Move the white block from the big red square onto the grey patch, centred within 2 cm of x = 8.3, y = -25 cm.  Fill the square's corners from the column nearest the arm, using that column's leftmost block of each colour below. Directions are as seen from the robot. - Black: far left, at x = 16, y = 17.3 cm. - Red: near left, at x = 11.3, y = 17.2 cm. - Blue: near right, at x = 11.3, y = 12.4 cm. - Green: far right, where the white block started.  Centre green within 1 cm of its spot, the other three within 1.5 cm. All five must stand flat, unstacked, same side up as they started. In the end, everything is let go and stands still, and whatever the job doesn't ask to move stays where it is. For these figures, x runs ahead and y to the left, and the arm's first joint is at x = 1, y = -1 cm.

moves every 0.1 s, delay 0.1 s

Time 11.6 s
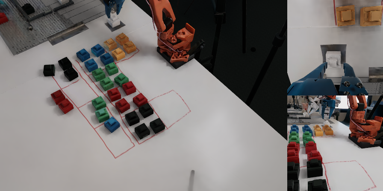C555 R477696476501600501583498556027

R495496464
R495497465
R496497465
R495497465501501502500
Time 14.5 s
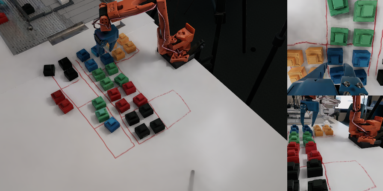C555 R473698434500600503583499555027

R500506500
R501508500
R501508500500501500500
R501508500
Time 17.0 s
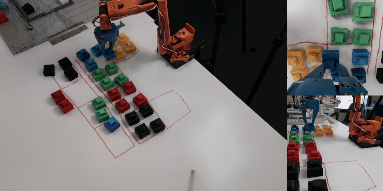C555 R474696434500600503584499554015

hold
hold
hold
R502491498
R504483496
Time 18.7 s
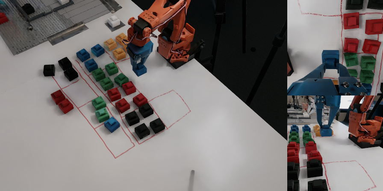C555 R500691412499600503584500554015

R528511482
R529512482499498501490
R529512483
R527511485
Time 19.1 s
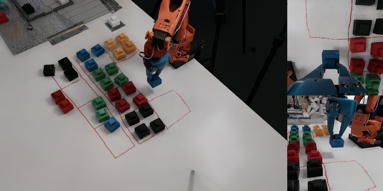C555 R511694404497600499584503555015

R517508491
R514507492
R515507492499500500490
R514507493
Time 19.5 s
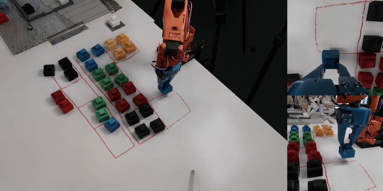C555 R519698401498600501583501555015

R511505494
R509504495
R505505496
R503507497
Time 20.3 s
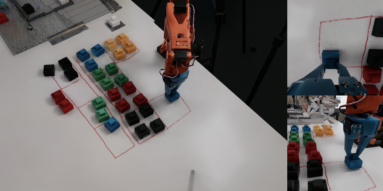C555 R523701397497600499583503556015

R501503501
hold
R501502501
R500502501
hold
R501501501500500500514
R501501501500500500514
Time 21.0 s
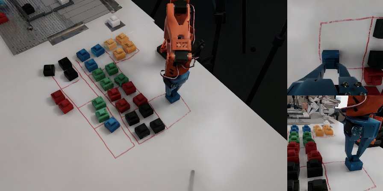C555 R524702397497600499583503556015

R501501501500499500512
hold
R499488500500499500500
R498476500500497500500
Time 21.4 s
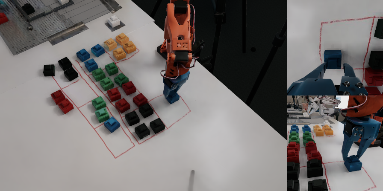C555 R524703398497600500583502556027

R494476500498496500500
R490483502498495500500
R480491507500496500500
R472495509499497500500
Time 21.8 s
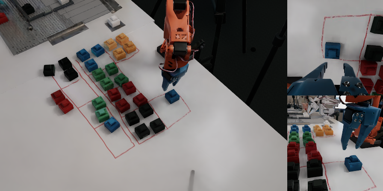C555 R522696399497600500579502561027

R469497512500498500500
R469498514501497500500
R470499514501497500500
R470499514501497500500
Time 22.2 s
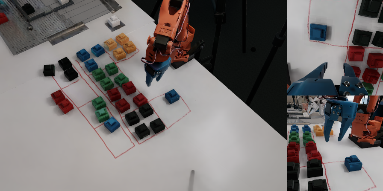C555 R509695402497600499576503565027

R470499514501497500500
R469500513500498500500
R481500508
R484501507501499500500
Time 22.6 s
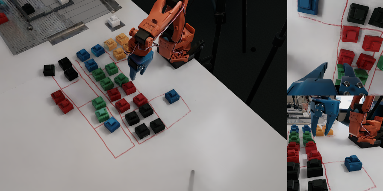C555 R498695408497600501573501568027

R481501507500497500500
R481502508500498500500
R489501505
R490502503
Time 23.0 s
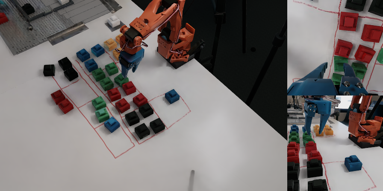C555 R493696411499600503571499570027

R490503503
R490503504
R491502504
R491501503
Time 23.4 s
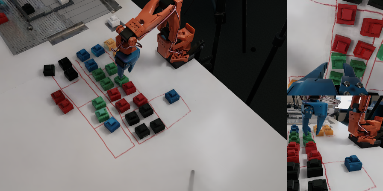C555 R490697412499600503571499570027

R492501502
R492502503
R493501503
R495500501
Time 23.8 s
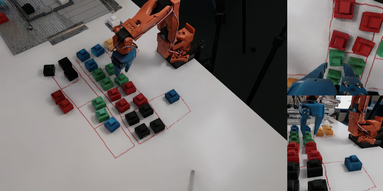C555 R487698413499600503571499570027

R497499500
R498499500
R498499501
R498499501
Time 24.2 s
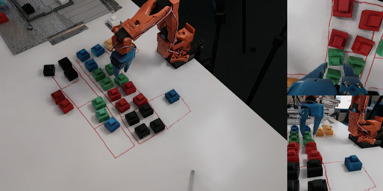C555 R487699413499600503571499570027

R498499500
hold
hold
hold
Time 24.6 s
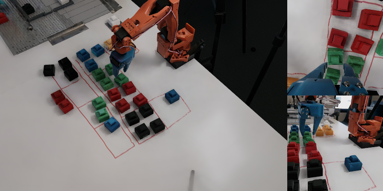C555 R486698413498600502571500570027

hold
R501503501
R502507501
R502507501501500499500
R502507502
R501508501
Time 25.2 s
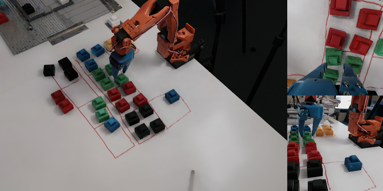C555 R485700413496600501571502570027

R502509501
R502508501
R502504501
R502502501
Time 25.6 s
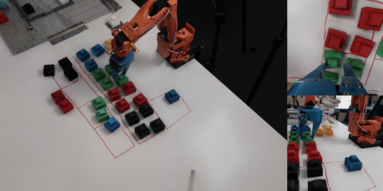C555 R485702413496600501571502570027

R502501501
R502501501
R502501501
hold
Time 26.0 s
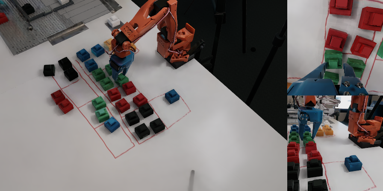C555 R485702413497600501571501570027

hold
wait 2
R501501500500500499473
R501501500500500499473
R500500500500500500480
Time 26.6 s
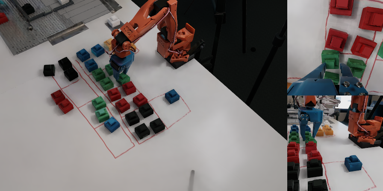C555 R486702413497600502571501570021

R500500500500500500480
R500500500500500500480
R500485500
R500470500
R498477499
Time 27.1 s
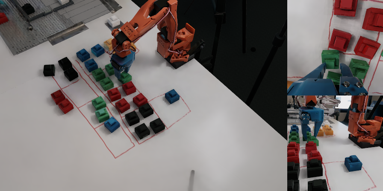C555 R487700414500600504571497570021

R497491498
R499498499
R499498500
R499498500
R499498499
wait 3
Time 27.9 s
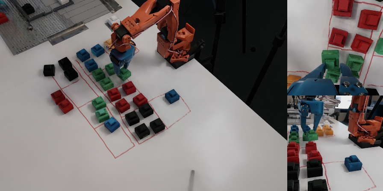C555 R486696413499600503571499570021

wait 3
R503492497500501500490
R508484495500503500490
R514486488499504501490
R521492483499504501490
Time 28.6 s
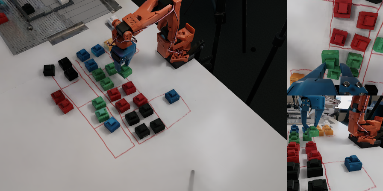C555 R488692412499600503573499568021

R526497480500503500490
R529500479500503500490
R530501479500502500490
R530501479500503500490
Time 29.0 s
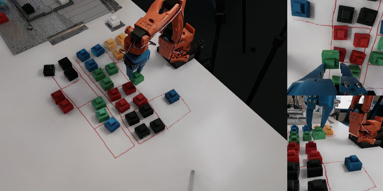C555 R498690404497600500577502564021

R530502479500503500490
R530502480500503500490
R526504482500503500490
R522506484500503500490
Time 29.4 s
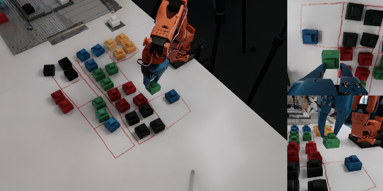C555 R510690396497600499580503560021

R515513489500503500490
R509518494500503500490
R505514498
R503512500
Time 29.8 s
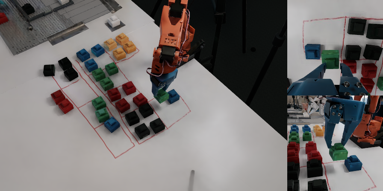C555 R515694391497600499582503557021

R502513500
R502513501
R502511501
R501510501
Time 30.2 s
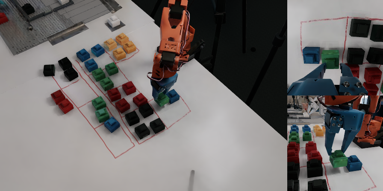C555 R515698391497600499582503557021

R501509501
R501509501
R501509501
R501507501
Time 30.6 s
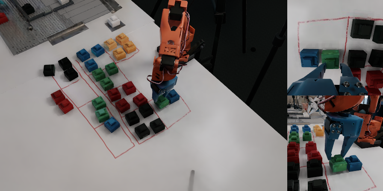C555 R515701391497600499582503557021

R501504501
R502502501
R501502501
R501502500
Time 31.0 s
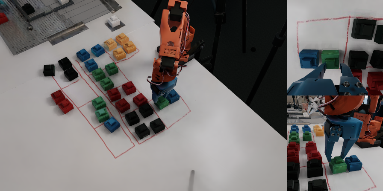C555 R515702391497600499582503557021

R501502500
hold
hold
hold
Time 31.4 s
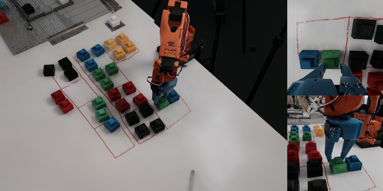C555 R515702391497600499582503556021

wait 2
R501500501500500500514
R501500501500500500508
R501500501500500500506
R501499500
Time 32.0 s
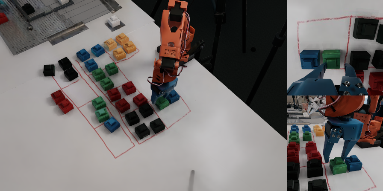C555 R515703392497600500583502556029

R499488500500498500500
R498476500
R493479500500497500500
R487487499499495500500
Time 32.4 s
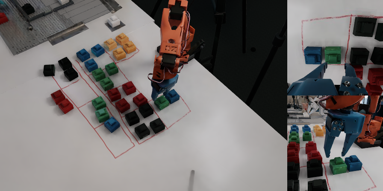C555 R515699392498600501582501558029

R480494502500497500500
R477498503500498500500
R480500504
R488500502
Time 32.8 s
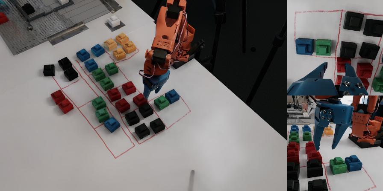C555 R509696392497600499579503562029

R490501502
R489502502
R489503502
R491503502
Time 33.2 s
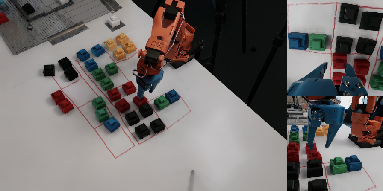C555 R505697393497600500579502562029

R491502502
R491501501
R491501501500499500500
R493501500
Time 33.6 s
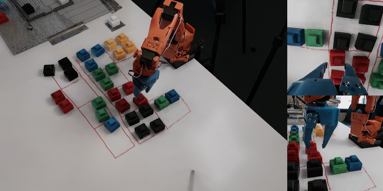C555 R502698394498600502579500562029

R495500500
R497500500
R498500500
R498499500
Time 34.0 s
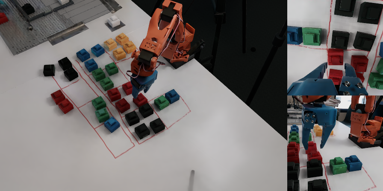C555 R502698394498600502578500562029

R498500501
R498500501
hold
hold
hold
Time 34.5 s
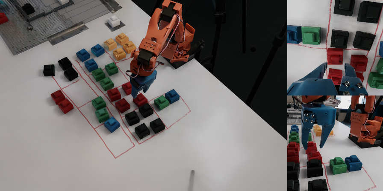C555 R501698394498600502578500562029

R500503500
R501507501
R501507502
R501507503
R501508502500499500500
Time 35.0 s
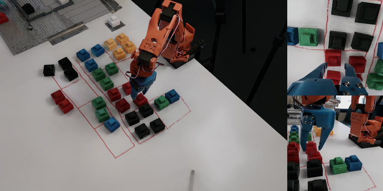C555 R501699393497600500578503562029

R501509502
R501508502
R501504502
R501502501
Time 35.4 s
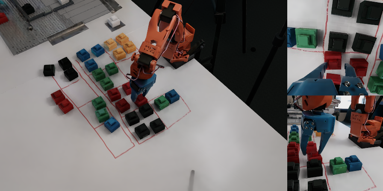C555 R501702393496600499578504563029

R501502502
hold
R501501501501500500471
R501501501501500500471
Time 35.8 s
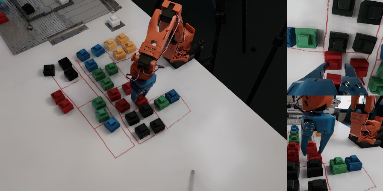C555 R501702393496600499578503563024

R500501501501500500482
R500500501500500500486
R500500501500500500486
R500500500500500500486
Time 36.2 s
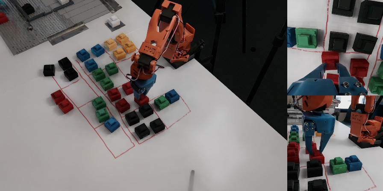C555 R501702393496600499578503563015

R500485500501500499490
R500470500
R499478499
R499491498
R500498500
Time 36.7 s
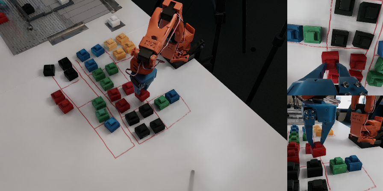C555 R501697394498600502578501563015

R500498499
R499498499
R500498499
R500498499
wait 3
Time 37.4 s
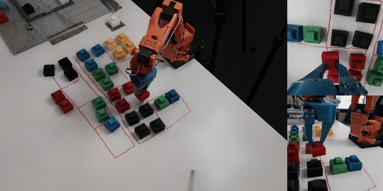C555 R501696394498600501578501563015

hold
R505492499500501500490
R510484499
R520486494499502500490
R529493492
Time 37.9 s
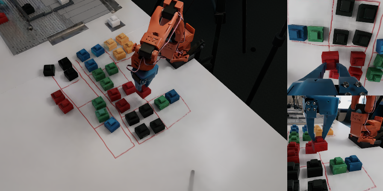C555 R503692394498600502579501561015

R535498492499501500490
R536500492
R536501492500501500490
R536501492
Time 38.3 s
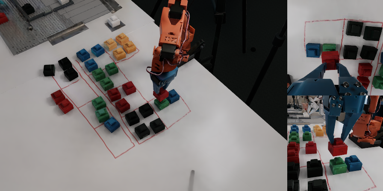C555 R516690390497600499581503559015

R533504494500501500490
R529506495
R520513497501501500490
R512518497501502500490
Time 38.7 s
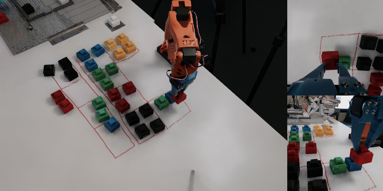C555 R528691388498600500582502558015

R506513499
R504513502
R502513501
R502513501
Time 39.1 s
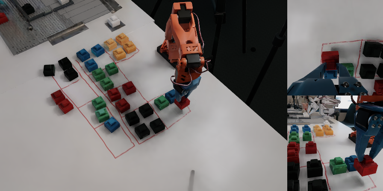C555 R530696387498600498582503556015

R502511500
R502511502
R502510502
R502510501
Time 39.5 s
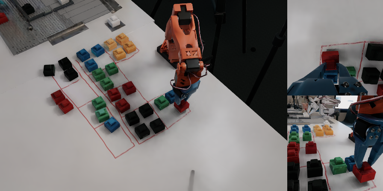C555 R530700387498600499582503557015

R502509501
R502506501
R502504502
R502503501
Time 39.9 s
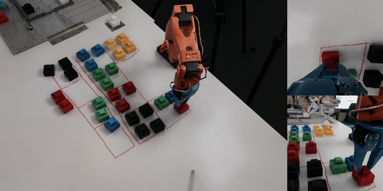C555 R530702387498600499582503557015

R502502501
R502502501
R502502501
R501502501
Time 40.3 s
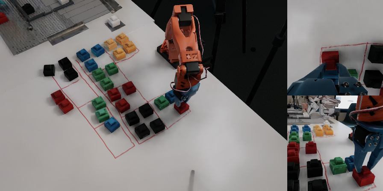C555 R530702387498600499583502556015

hold
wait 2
R500501501500500500514
R500500500499500500514
R500500500500500500512
